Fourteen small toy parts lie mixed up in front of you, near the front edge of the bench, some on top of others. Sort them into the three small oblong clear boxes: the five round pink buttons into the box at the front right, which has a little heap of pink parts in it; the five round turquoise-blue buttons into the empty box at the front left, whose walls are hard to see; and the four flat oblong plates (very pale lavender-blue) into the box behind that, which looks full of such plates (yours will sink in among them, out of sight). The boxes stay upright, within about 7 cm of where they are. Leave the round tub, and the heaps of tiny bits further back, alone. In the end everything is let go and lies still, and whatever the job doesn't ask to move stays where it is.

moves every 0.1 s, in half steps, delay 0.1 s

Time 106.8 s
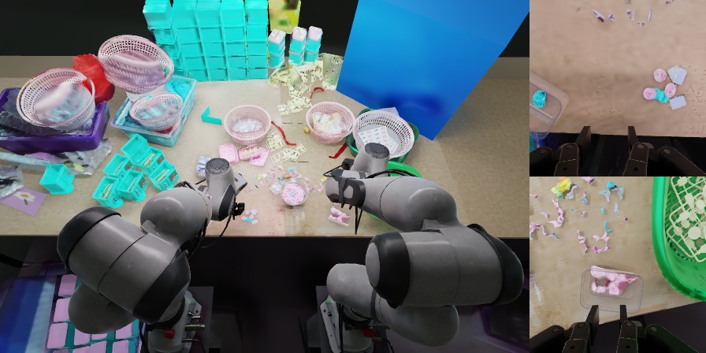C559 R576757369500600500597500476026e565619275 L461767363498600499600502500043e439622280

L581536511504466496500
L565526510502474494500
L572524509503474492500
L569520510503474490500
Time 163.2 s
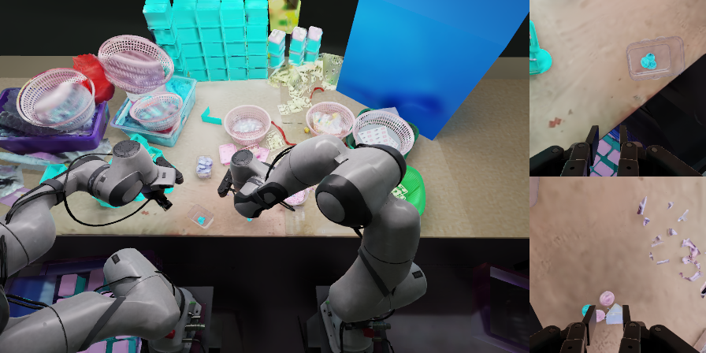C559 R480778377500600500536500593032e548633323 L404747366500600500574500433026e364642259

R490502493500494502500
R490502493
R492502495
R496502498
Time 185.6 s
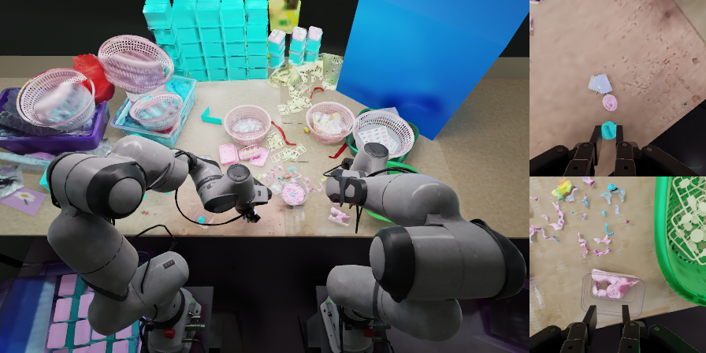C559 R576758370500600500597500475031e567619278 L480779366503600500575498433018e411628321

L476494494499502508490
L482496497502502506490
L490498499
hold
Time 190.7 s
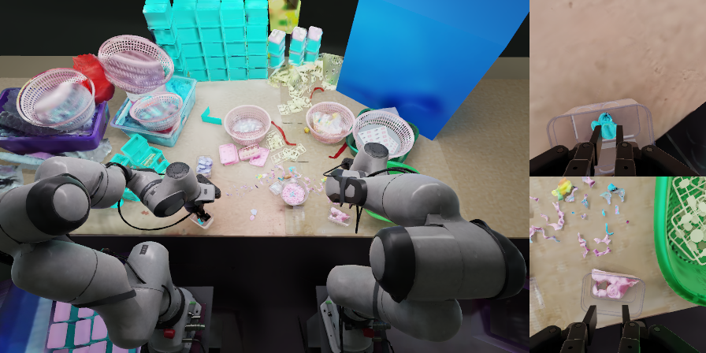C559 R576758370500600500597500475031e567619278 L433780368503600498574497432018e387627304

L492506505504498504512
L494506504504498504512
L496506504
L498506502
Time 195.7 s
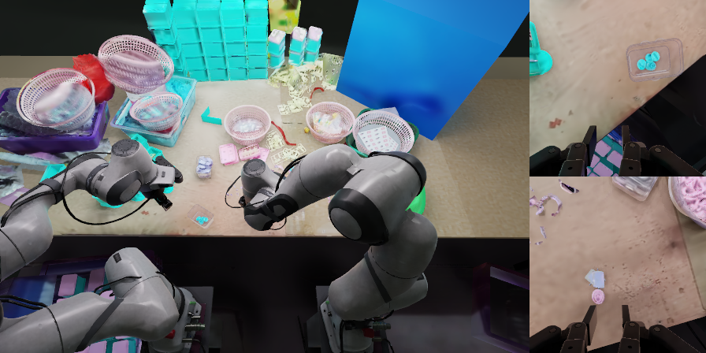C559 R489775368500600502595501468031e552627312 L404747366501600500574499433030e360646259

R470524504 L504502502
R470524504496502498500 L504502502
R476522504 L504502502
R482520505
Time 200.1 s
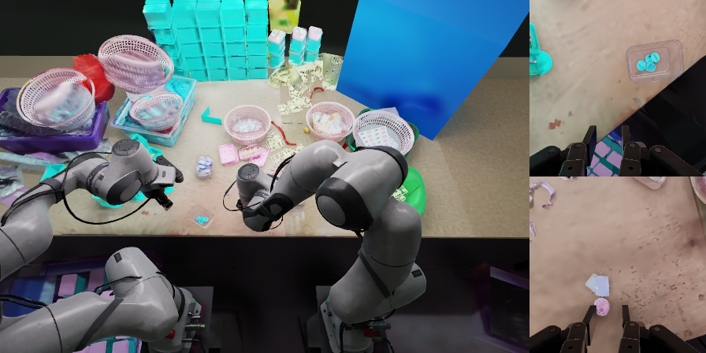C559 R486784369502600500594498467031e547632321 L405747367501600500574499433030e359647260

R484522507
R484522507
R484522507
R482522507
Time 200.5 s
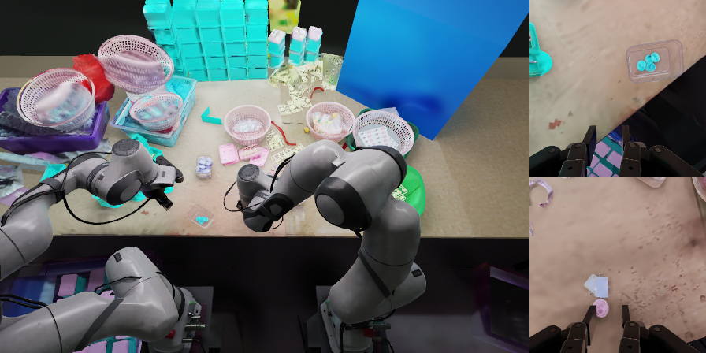C559 R486785369502600500594498467031e547632321 L405747367501600500574499433030e359647260

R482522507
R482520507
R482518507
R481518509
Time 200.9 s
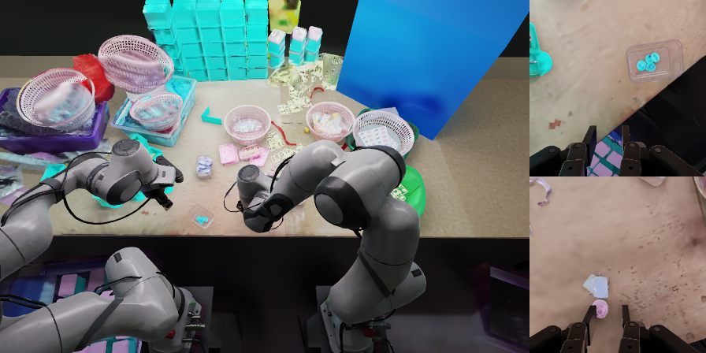C559 R486786369502600500594498467031e547633322 L405747367501600500574499433030e359647260

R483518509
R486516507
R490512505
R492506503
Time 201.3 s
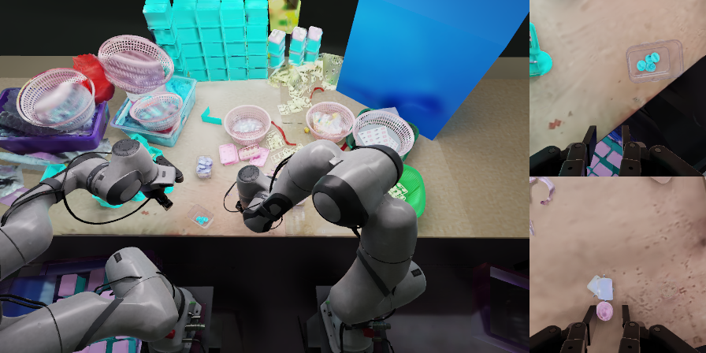C559 R485787369501600500594499467031e546634323 L405747367501600500574499433030e359647260

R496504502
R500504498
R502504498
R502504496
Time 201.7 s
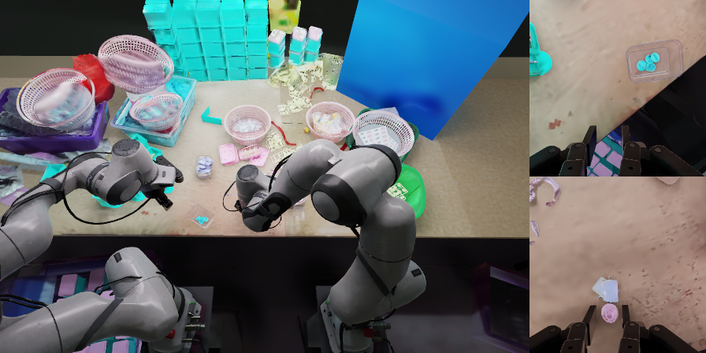C559 R484787370500600500594500467031e546634324 L405747366501600500574499433030e359647260

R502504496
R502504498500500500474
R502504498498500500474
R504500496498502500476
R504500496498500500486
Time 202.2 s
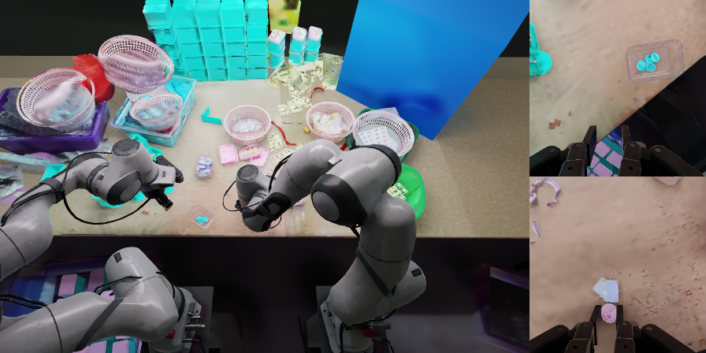C559 R484787370500600501594500467018e546634324 L405747366501600500574499433030e359647260

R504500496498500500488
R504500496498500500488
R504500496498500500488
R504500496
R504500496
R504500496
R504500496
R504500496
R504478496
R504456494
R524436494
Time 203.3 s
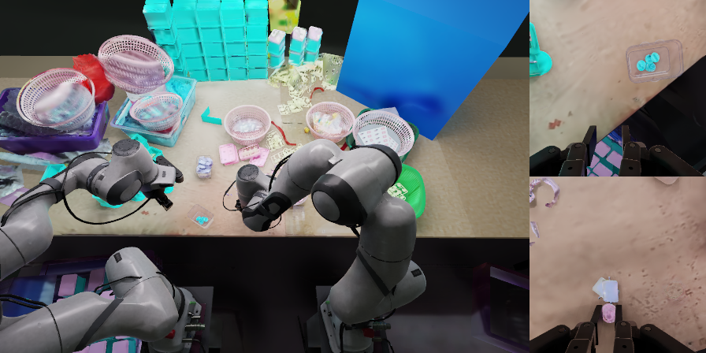C559 R484787370500600500594500466017e546634324 L405747366501600500574499433030e359647260

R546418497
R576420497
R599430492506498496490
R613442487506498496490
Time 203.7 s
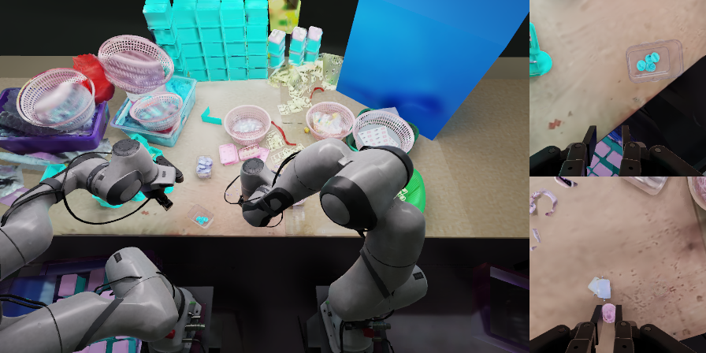C559 R488781371499600498594500465017e550630319 L405747366501600500574499433030e359647260

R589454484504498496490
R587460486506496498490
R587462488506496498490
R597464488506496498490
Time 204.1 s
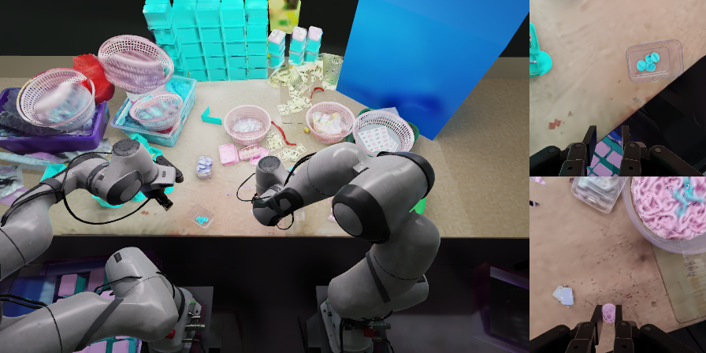C559 R501777369500600497594499465017e555626312 L405747366501600500574499433030e359647260

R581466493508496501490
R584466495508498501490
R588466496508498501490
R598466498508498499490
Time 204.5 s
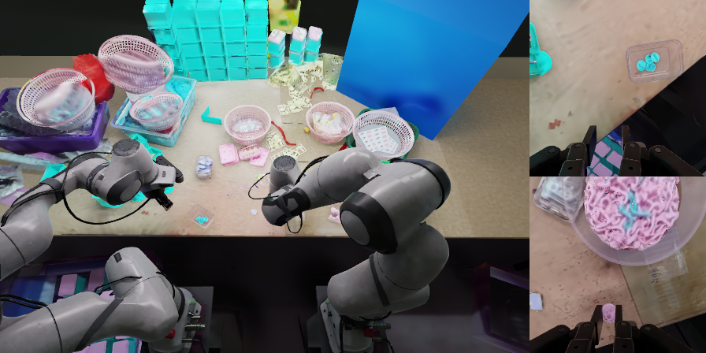C559 R513776368500600496594499465017e558623306 L405747366501600500574499433030e359647260

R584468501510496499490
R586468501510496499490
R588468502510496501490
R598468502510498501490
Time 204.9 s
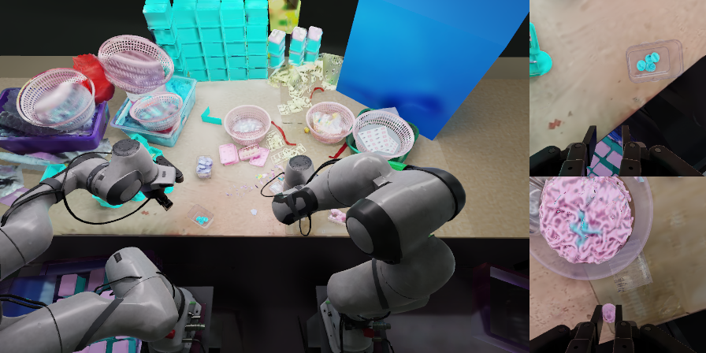C559 R524775367500600496594498465017e560621301 L405747366501600500574499433030e359647260

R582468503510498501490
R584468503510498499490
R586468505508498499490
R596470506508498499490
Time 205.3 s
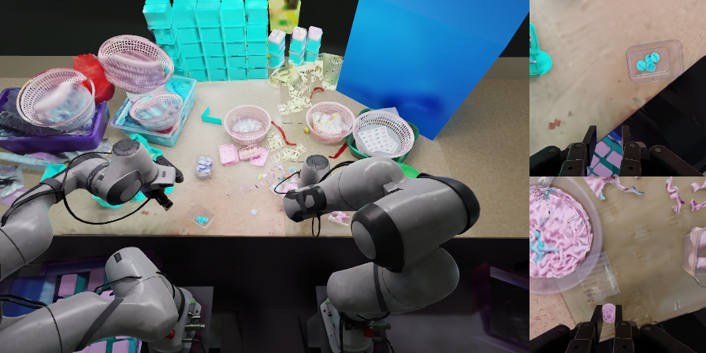C559 R536774367500600496594499465017e562620296 L405747366501600500574499433030e359647260

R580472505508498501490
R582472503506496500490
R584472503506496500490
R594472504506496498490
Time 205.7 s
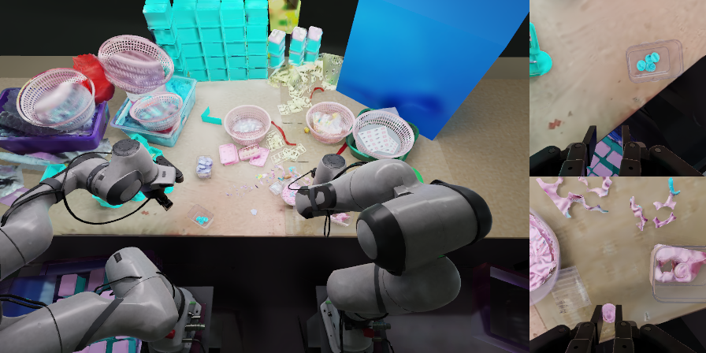C559 R550773368500600497594499465017e564620293 L405747366501600500574499433030e359647260

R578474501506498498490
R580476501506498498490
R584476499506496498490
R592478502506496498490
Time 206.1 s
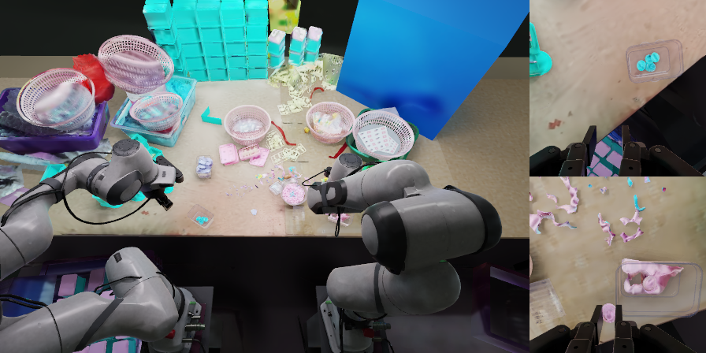C559 R562772369499600498593500464017e566619292 L405747366501600500574499433030e359647260

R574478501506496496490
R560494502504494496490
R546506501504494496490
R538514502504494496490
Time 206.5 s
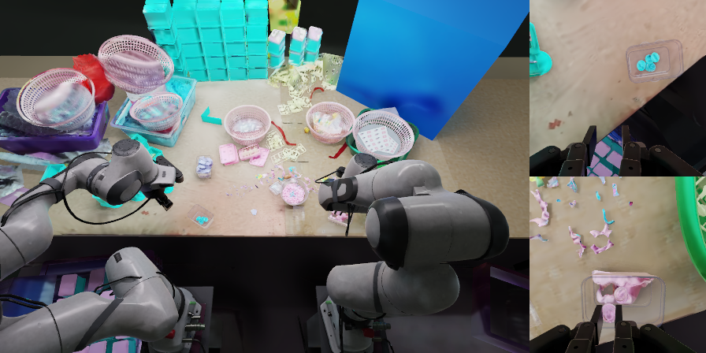C559 R572772368499600498593500464017e568619292 L405747366501600500574499433030e359647260

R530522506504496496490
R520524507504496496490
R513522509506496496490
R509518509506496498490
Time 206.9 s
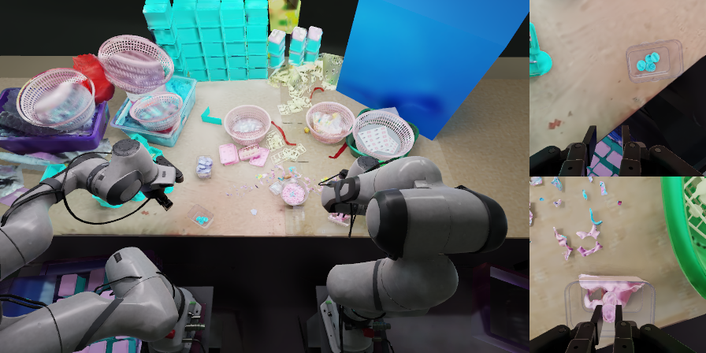C559 R575775368499600498593500464017e569620296 L405747366501600500574499433030e359647260

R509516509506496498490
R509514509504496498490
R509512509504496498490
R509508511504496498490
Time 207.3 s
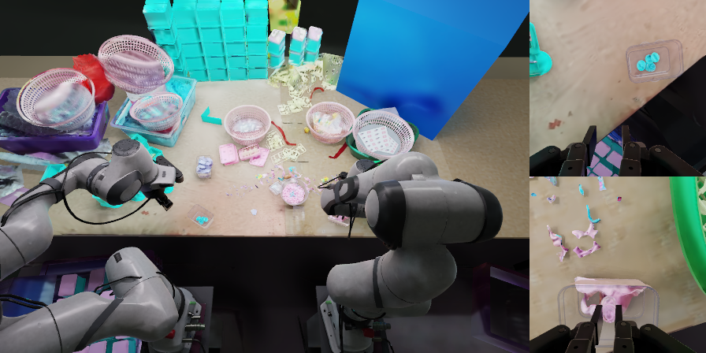C559 R575780367499600498594500465017e570621301 L405747366501600500574499433030e359647260

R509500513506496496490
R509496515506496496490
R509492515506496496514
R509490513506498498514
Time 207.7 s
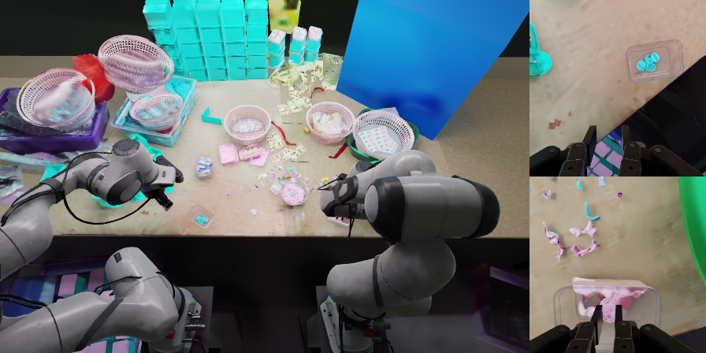C559 R575781367499600497594500465017e571621303 L405747366501600500574499433030e359647260

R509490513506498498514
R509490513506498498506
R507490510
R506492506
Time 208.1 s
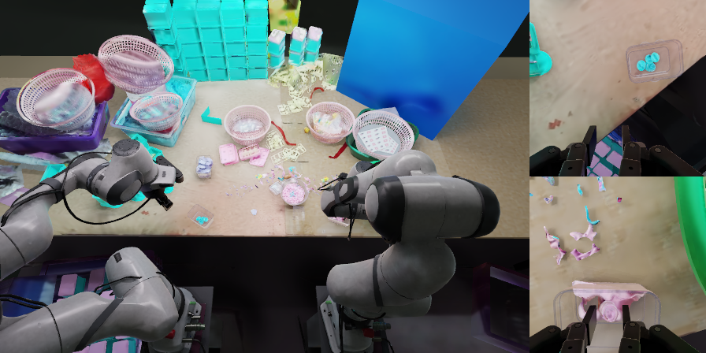C559 R575781368499600499594500465031e571621303 L405747366501600500574499433030e359647260

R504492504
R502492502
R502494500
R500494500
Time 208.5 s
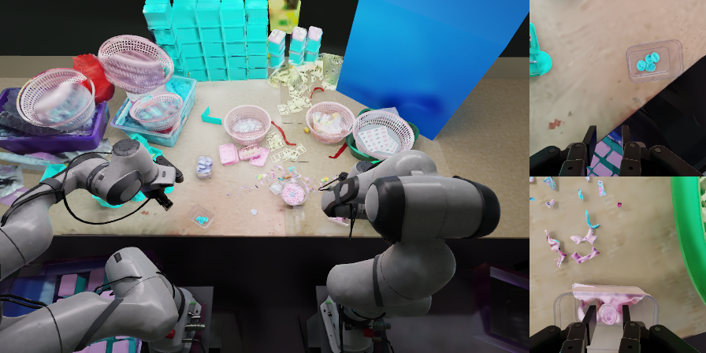C559 R576781369500600500594500466031e571621303 L405747366501600500574499433030e359647260

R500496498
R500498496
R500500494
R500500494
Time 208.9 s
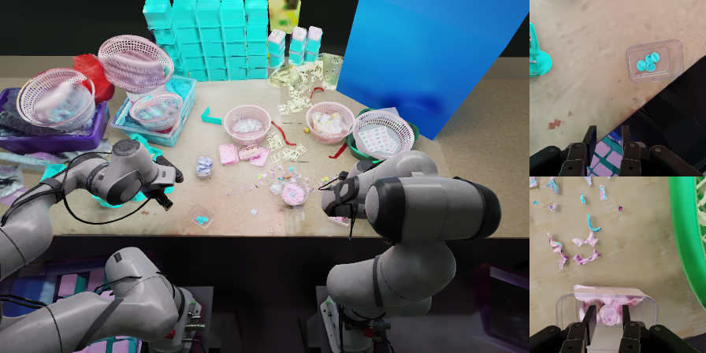C559 R576780370500600501594500466031e571621302 L405747366501600500574499433030e359647260

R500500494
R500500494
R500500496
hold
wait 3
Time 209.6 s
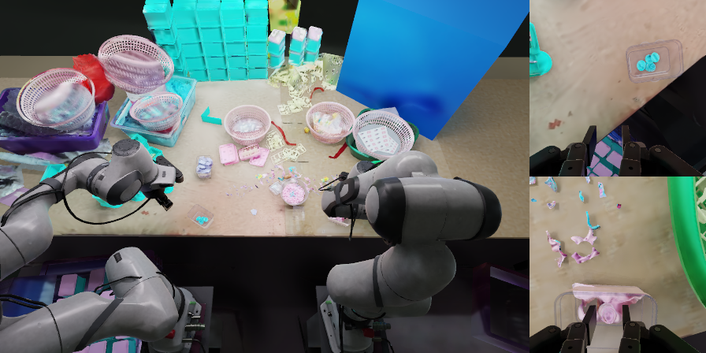C559 R576780369500600500594500466031e571621302 L405747366501600500574499433030e359647260

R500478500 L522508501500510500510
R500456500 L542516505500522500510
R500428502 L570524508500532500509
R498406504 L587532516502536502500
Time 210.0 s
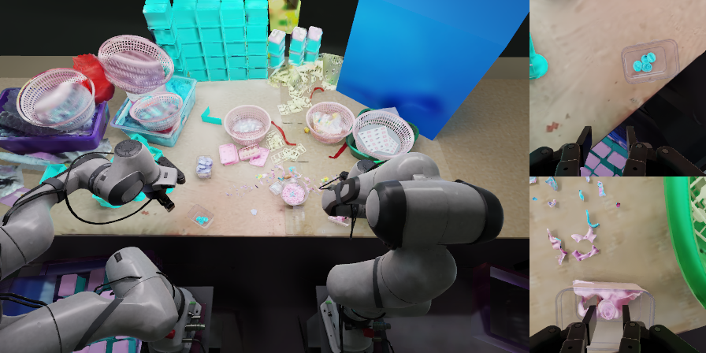C559 R576778368500600499594500467031e570620298 L408748366501600500571499430041e359647262

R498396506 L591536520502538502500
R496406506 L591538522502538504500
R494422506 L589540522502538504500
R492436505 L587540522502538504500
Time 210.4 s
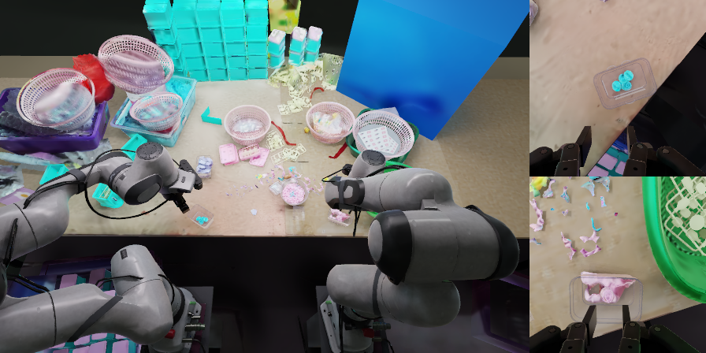C559 R577765368501600499594499467031e568619283 L422752367502600500558499419041e358644273

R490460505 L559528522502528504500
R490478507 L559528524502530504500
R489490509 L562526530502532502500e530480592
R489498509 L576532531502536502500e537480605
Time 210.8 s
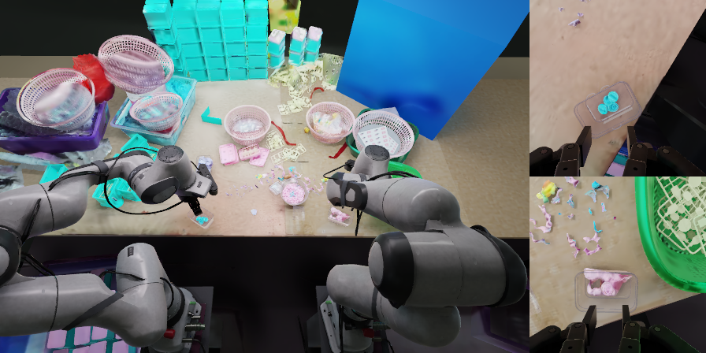C559 R578758368502600500594498467031e566619275 L433757367501600499545499411041e361641285

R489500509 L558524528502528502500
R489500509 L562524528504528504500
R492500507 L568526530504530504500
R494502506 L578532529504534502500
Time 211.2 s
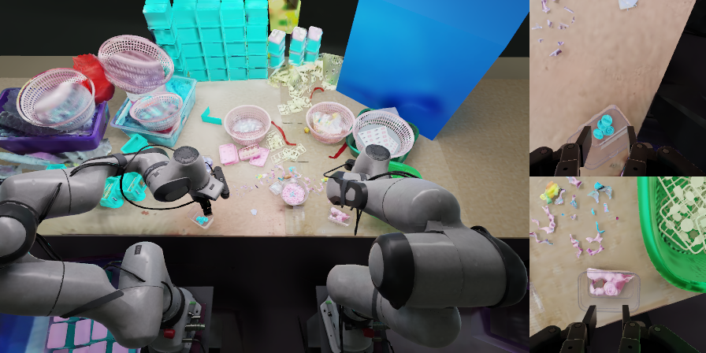C559 R577758368500600501594500466031e566619275 L444761369502600498532498405041e364639297

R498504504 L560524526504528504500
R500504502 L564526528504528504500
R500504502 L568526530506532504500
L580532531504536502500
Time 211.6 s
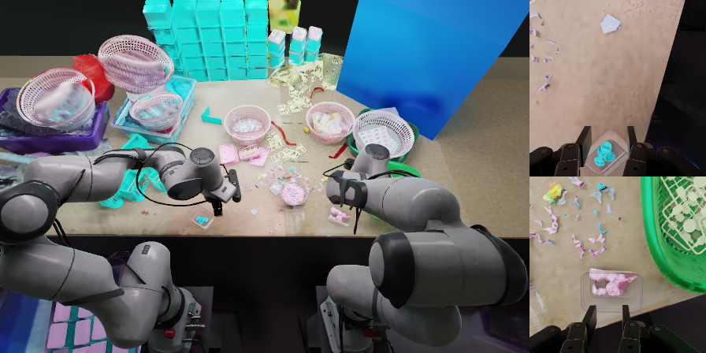C559 R576758369500600500594500466031e567619275 L454765370502600498519498402041e371638309

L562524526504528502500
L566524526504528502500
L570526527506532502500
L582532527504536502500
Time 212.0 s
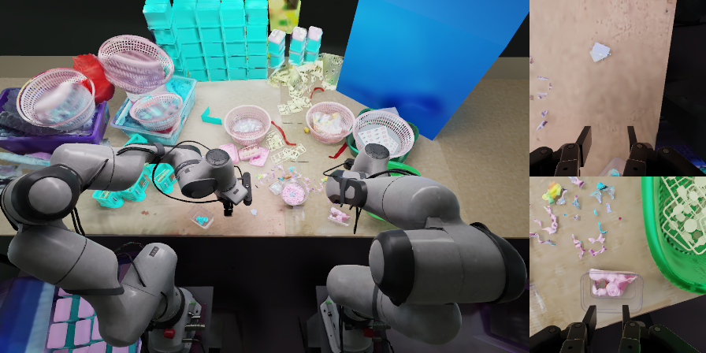C559 R576758369500600500594500466031e567619276 L464769372501600498505498400041e378638319

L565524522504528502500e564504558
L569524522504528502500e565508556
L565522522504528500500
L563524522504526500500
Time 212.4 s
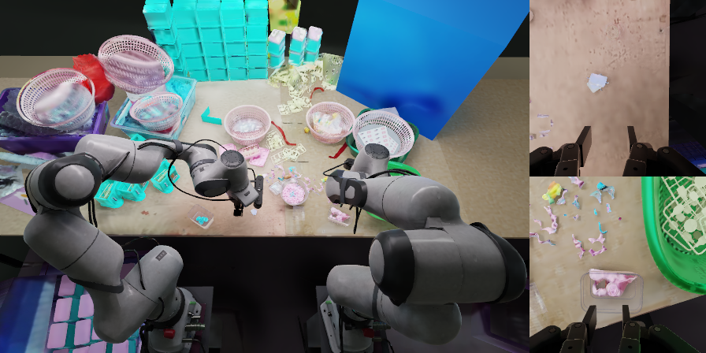C559 R576758369500600500594500466031e567619276 L474773373501600498492499400041e386640328

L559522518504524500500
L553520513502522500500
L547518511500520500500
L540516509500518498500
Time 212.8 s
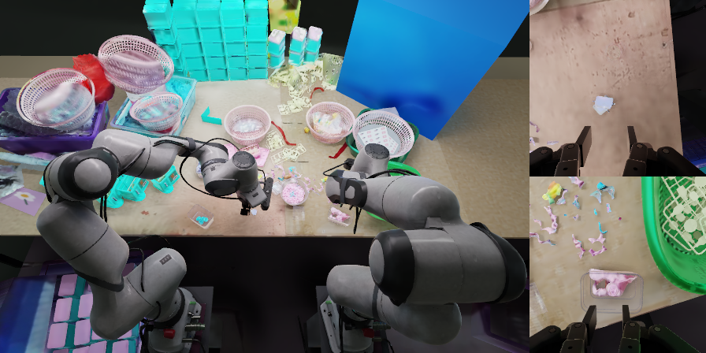C559 R576758369500600500594500466031e567619276 L481775375500600500483500402041e392641333

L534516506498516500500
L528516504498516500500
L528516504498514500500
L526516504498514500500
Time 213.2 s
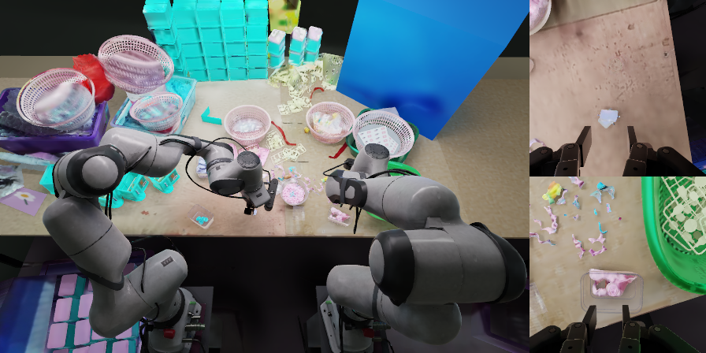C559 R576758369500600500594500466031e567619276 L486776376501600500476501403041e395643337

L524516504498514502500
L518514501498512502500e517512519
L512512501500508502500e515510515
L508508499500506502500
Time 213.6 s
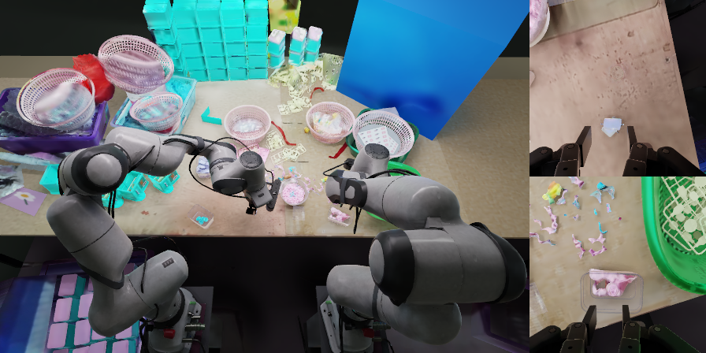C559 R576758369500600500594500466031e567619276 L488777377501600500471500404041e396645339

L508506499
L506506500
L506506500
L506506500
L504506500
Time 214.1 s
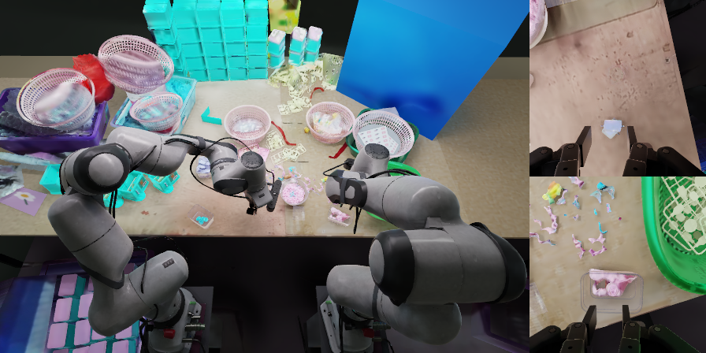C559 R576758369500600500594500466031e567619276 L489777377501600500470500405041e396645339

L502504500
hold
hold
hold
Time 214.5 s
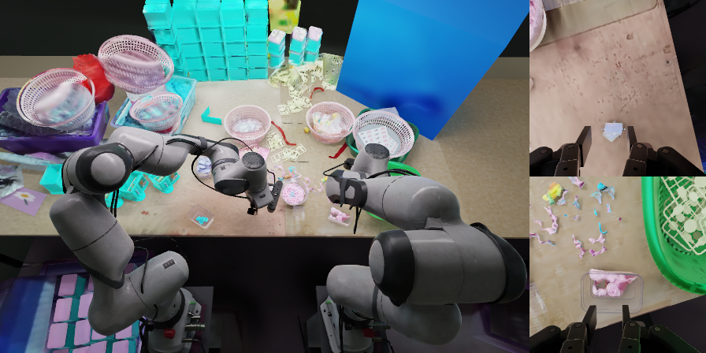C559 R576758369500600500594500466031e567619276 L489778377501600500469500405041e397646340

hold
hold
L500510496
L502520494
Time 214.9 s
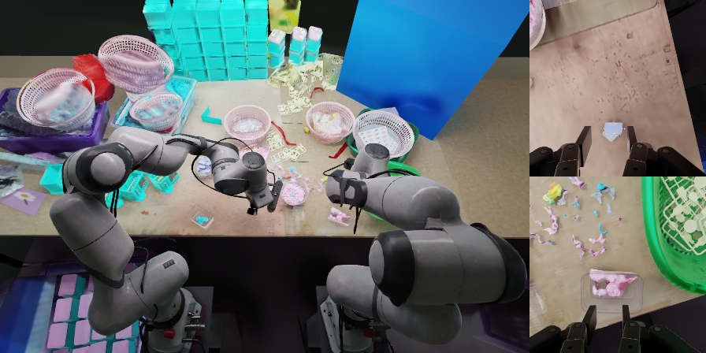C559 R576758369500600500594500466031e567619276 L489778377501600500469500405041e397646340

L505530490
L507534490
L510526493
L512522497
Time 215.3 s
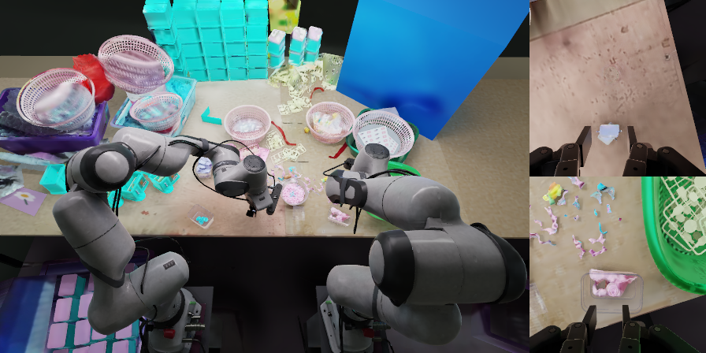C559 R576758369500600500594500466031e567619276 L488782376499600500467499406041e398647342

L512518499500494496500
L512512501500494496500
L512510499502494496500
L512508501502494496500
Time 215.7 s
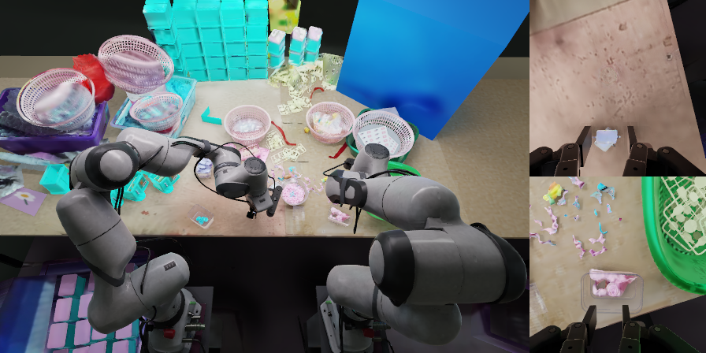C559 R576758369500600500594500466031e567619276 L488785375498600499467498406041e398649344

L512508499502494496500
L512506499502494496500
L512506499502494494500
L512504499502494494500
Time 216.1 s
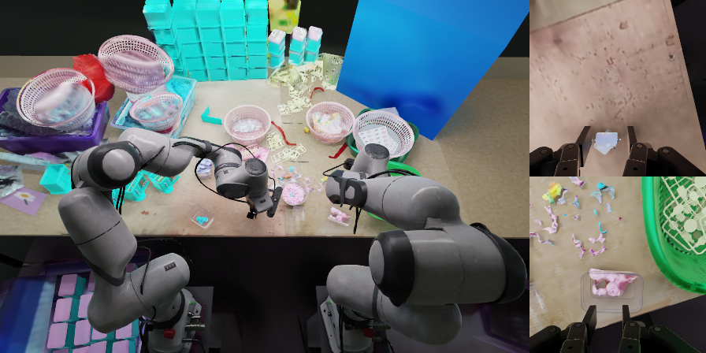C559 R576758369500600500594500466031e567619276 L488787375498600499467498406041e399650345

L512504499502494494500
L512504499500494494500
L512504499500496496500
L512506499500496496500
